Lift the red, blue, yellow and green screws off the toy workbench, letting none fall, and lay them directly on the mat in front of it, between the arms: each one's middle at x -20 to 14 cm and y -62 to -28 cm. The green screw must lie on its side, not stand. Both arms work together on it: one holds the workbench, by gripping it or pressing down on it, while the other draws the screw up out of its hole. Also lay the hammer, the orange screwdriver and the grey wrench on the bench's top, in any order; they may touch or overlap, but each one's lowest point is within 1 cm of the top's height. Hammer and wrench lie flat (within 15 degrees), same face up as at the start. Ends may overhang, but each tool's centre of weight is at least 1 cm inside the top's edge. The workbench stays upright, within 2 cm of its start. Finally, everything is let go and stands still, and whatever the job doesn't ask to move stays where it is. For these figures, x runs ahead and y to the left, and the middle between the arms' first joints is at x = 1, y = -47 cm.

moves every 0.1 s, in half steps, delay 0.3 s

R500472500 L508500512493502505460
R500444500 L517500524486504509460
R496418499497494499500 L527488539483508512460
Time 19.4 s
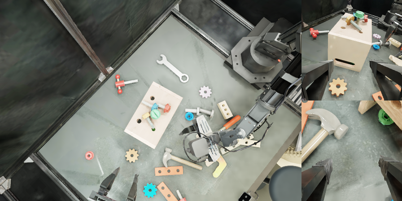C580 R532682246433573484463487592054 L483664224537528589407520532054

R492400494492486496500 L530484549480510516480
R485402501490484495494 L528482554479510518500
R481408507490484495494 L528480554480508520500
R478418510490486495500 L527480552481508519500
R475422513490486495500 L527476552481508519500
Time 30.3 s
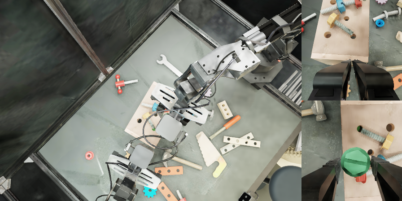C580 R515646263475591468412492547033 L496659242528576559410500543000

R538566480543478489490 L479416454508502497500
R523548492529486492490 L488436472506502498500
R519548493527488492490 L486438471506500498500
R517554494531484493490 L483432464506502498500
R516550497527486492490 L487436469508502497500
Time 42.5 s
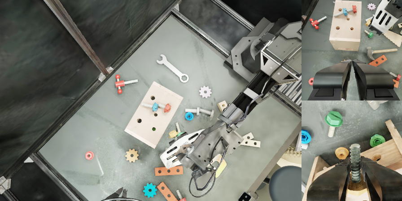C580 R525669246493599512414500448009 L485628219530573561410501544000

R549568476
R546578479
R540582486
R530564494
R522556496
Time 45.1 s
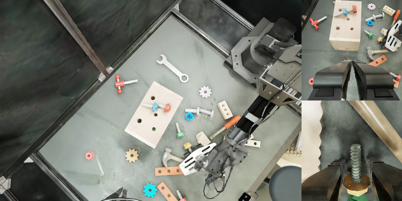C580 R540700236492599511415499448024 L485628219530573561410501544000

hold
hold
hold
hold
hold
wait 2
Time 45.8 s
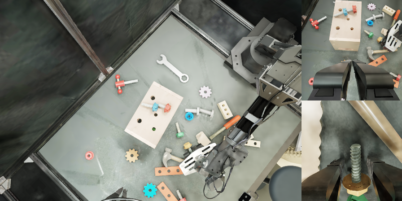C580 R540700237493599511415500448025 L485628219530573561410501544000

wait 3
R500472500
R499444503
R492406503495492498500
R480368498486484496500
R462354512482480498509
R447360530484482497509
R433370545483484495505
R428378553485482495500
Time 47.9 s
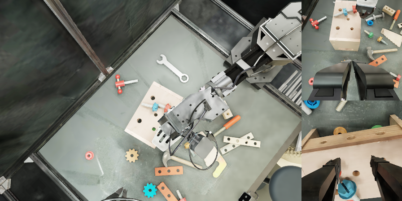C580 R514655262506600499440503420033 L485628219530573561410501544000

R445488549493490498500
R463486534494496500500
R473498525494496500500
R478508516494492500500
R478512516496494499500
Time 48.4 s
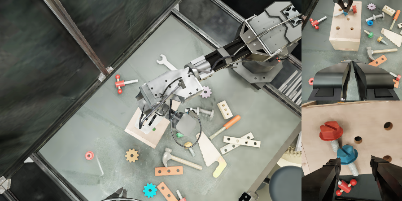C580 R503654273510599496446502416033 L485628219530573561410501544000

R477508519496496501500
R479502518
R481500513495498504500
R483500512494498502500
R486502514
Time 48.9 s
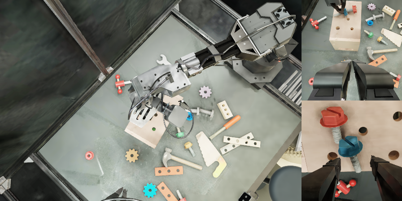C580 R501658275513599496451502413033 L485628219530573561410501544000

R486502514497498503500
R487498511
R490498508
R494494508
R496492506
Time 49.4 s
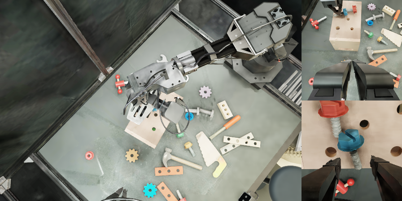C580 R498661276512599494453500412033 L485628219530573561410501544000

R494490508
R496490508
R496490506
R497490503
R498490501
R500492500
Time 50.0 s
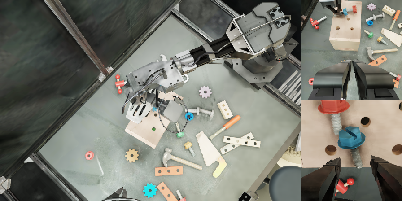C580 R498661277512599494453500412033 L485628219530573561410501544000

R498492501
R500492500
R501494502
hold
hold
hold
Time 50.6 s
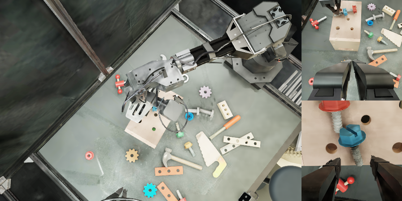C580 R497660277511599494453500412033 L485628219530573561410501544000

hold
R499502498499486498500
R499504498499474498500
R499506496502468499500
R496512495502466499500
R499534496501478497500
R504550492501492497500
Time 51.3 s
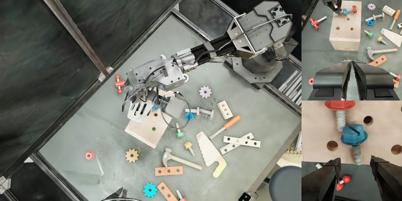C580 R498659278512599494465499406033 L485628219530573561410501544000

R508560493
R510558492
R510542492
R508526493
R506516494
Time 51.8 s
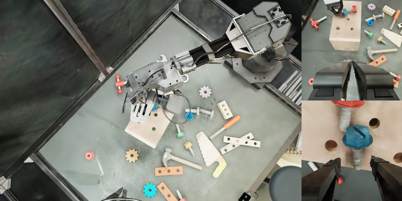C580 R497664278512599495472498404033 L485628219530573561410501544000

R506514494
R506514494
R507514495
R505512496503498497466
R503510497502498499466
R502508499502498499480
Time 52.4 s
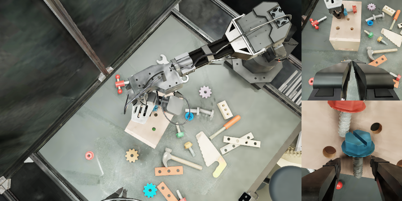C580 R498667277512599495473499404033 L485628219530573561410501544000

R499506498500500500491
R501506502501500497491
R501506502501500497491
R502490499
R502474499
R498442501
R495416498
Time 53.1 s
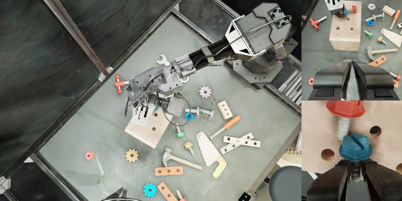C580 R498668277513599496473500404009 L485628219530573561410501544000

R495434498
R497464497
R497484497
R495488498
R495488498
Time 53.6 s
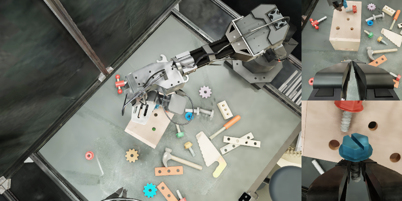C580 R499658277514599497474501403009 L485628219530573561410501544000

R495488498
R497492497
R497494499
hold
hold
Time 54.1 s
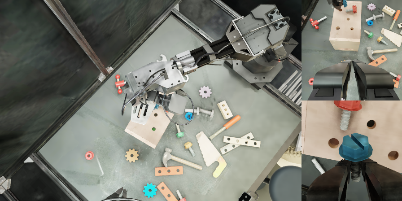C580 R498657277514599497474500403009 L485628219530573561410501544000

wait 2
R517500475
R532500448
R530502453
R535502449
R539502448
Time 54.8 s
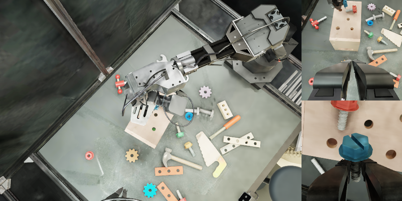C580 R500657274513599497472500404009 L485628219530573561410501544000

R544500438
R538496451
R538498451
R539502448
R544504438
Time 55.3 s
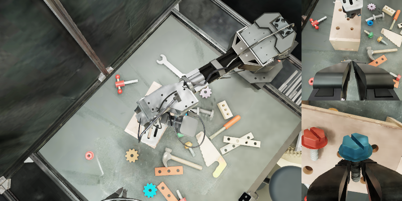C580 R507659260514599497474501403009 L485628219530573561410501544000

R536504451
R536510451
R536518447
R541522437
R533518450
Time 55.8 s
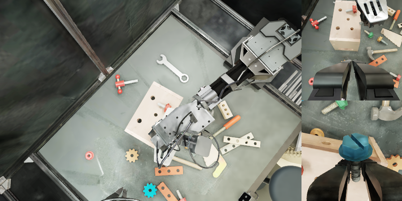C580 R515659249513599496474500404009 L485628219530573561410501544000

R532518448
R531524444
R536528434
R531520449
R529524451
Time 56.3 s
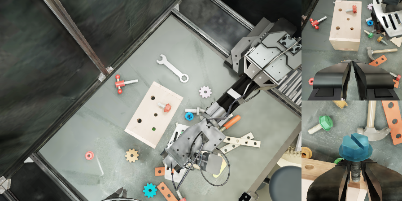C580 R522663237514599497473500404009 L485628219530573561410501544000

R528530448
R535538439
R529526451
R528532454
R526542453
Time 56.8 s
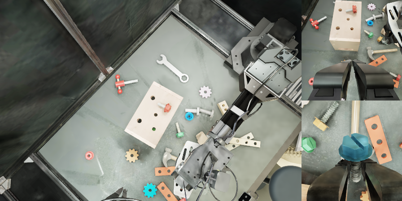C580 R530670225514599497473501404009 L485628219530573561410501544000

R528552448
R524536460
R521542465
R519554464
R519562464
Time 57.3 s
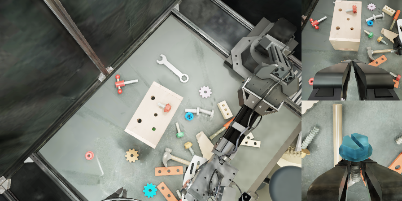C580 R536679215514599497474501403009 L485628219530573561410501544000

R517548471
R510540480
R506538487
R501536491
R504534494
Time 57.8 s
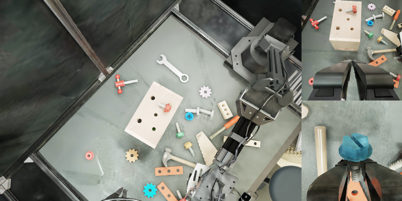C580 R540689209514599497474501403009 L485628219530573561410501544000

R506532498
R508530499
R506526500
R509524501
R509524501
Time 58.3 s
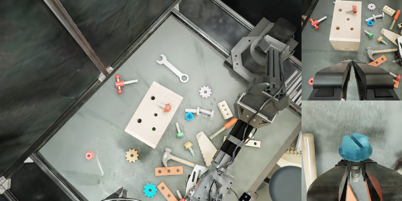C580 R539695207513599495474499404009 L485628219530573561410501544000

R509524501
R507518502
R505512502
R505510502
R505506502
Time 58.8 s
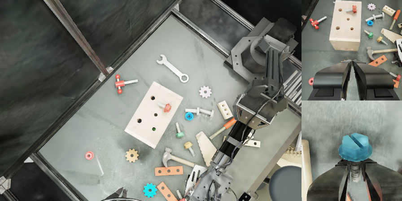C580 R540699206513599496474499404009 L485628219530573561410501544000

R505504502
R505504502
R505504502
R503500501500500500517
R504500501500500500517
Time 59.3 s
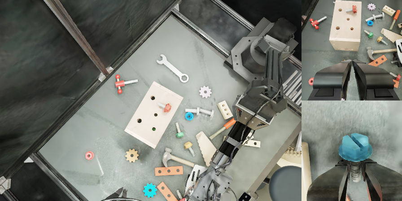C580 R540700207513599496474500404009 L485628219530573561410501544000

R502500499500500500513
hold
hold
hold
hold
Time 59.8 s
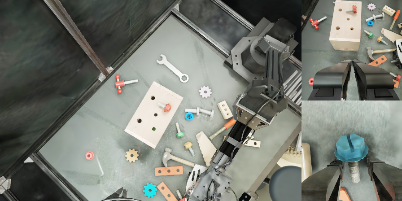C580 R540700207514599496474500404025 L485628219530573561410501544000

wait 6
R499472503
R498442505500502500500
R493406515498506501500
R480370520495508504500
R468356535493508505509
R461362550495508504509
R449372567495510504505
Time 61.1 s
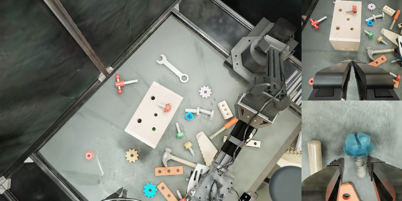C580 R542694209515599498473503404025 L485628219530573561410501544000

R450384579496510501500
R449398588496508501500
R449406595498508501500
R453422589498508501500
R457438583498508501500
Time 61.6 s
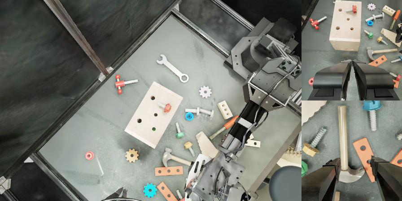C580 R535669221513599496468501405033 L485628219530573561410501544000

R460448578498506501500
R462456577498506501500
R460462580498506501500
R460466580498506501500
R459472582499506503500
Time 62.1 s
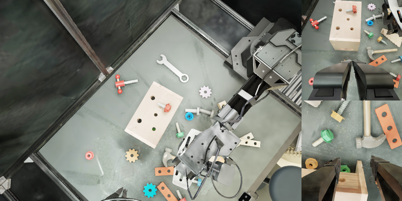C580 R527657238514599495464501407033 L485628219530573561410501544000

R460480584499506503500
R459484582498506501500
R459496582498506501500
R461504582498506501500
R464508577499506503500
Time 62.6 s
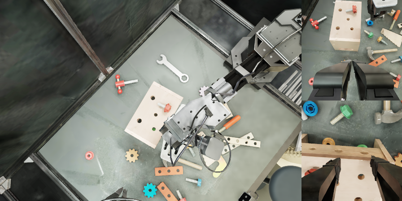C580 R519653254513599495461501408033 L485628219530573561410501544000

R473504556
R479506543499504503500
R483510536
R483512536498504501500
R482508534
